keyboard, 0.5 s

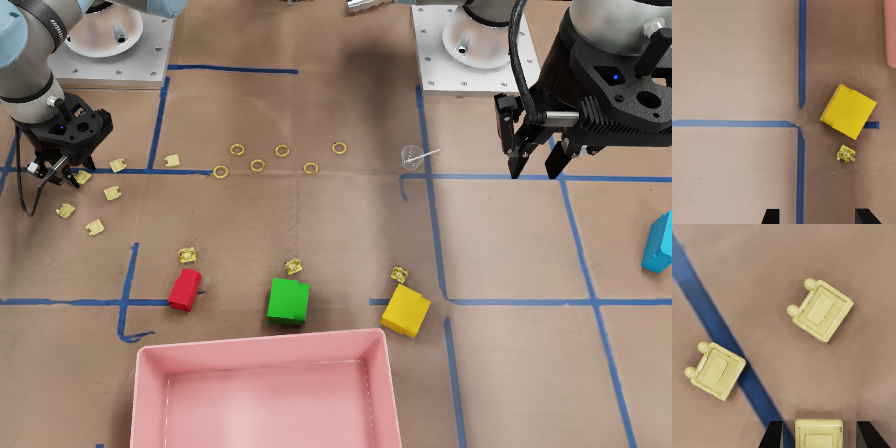R -386 789 530, 0 100 1, -46 0 -89, 36. L 234 458 335, -1 100 -6, -100 -1 -4, 36. Camera 804, 5 87 49, 100 -6 0

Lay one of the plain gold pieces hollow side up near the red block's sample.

R> f3 L> x1
